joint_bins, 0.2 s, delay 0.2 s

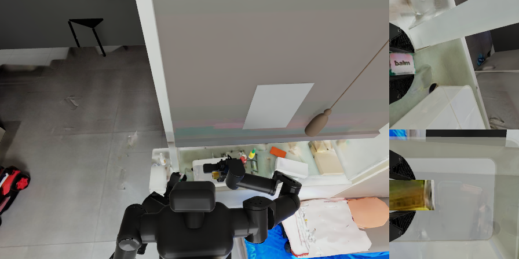R joints -40 -53 69 -134 25 70 69, 347 -166 28, 12 13 -98, 99 5 12, 45. L joints 23 20 -24 -138 7 51 11, 356 67 23, 75 -29 -59, -40 -92 -6, 33. Camera -130 4 1331, 53 -3 -85, -5 -100 0

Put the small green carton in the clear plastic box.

128 128 128 128 128 128 128 84 128 128 128 128 128 128 128 45
